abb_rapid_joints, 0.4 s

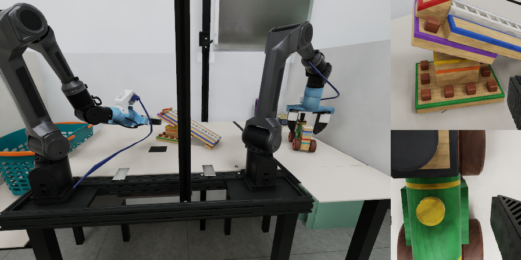R joints -58 100 -70 9 56 -39, 221 -573 75, 18 -7 -98, -37 -93 0, 72. L joints -38 82 -10 6 -52 -3, 273 65 119, 73 -63 -28, -65 -76 0, 94. Camera -494 -54 318, 95 -8 -31, -9 -100 0
T_ROB_R: MoveAbsJ [-57.7,100.2,-70.2,8.8,56.1,-39.5], vmax, fine, tool0;
T_ROB_R: g_MoveTo 71.7;
T_ROB_L: MoveAbsJ [-37.7,82.4,-10.5,6.4,-51.7,-2.9], vmax, fine, tool0;
T_ROB_L: g_MoveTo 94.1;

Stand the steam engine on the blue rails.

T_ROB_R: MoveAbsJ [-57.6,100.3,-69.1,9.7,54.7,-40.8], vmax, fine, tool0;
T_ROB_R: g_MoveTo 72.6;
T_ROB_L: g_MoveTo 95.6;
